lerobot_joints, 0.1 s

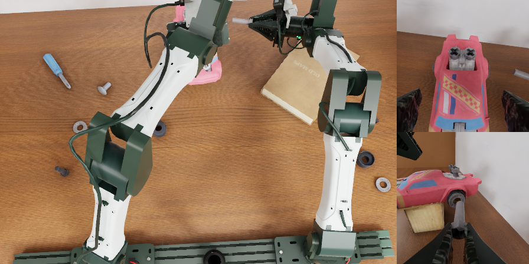R joints -6 153 120 2 -80 -32, 595 -142 128, 26 96 -10, 97 -25 3, 18. L joints -30 126 113 -34 -24 -27, 539 16 191, 75 5 -66, 10 -99 4, 93. Camera 16 28 886, 33 -1 -94, -5 -100 -1
{"right_j1.pos": -6.2, "right_j2.pos": 153.2, "right_j3.pos": 119.7, "right_j4.pos": 2.0, "right_j5.pos": -79.7, "right_j6.pos": -31.7, "right_grip.pos": 19, "left_j1.pos": -30.3, "left_j2.pos": 126.5, "left_j3.pos": 112.9, "left_j4.pos": -34.0, "left_j5.pos": -24.4, "left_j6.pos": -27.3, "left_grip.pos": 99}

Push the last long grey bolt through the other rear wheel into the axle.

{"right_j1.pos": -5.3, "right_j2.pos": 157.9, "right_j3.pos": 123.6, "right_j4.pos": 1.7, "right_j5.pos": -81.5, "right_j6.pos": -30.4, "right_grip.pos": 4, "left_j1.pos": -30.3, "left_j2.pos": 126.6, "left_j3.pos": 113.1, "left_j4.pos": -34.0, "left_j5.pos": -24.4, "left_j6.pos": -27.4, "left_grip.pos": 100}
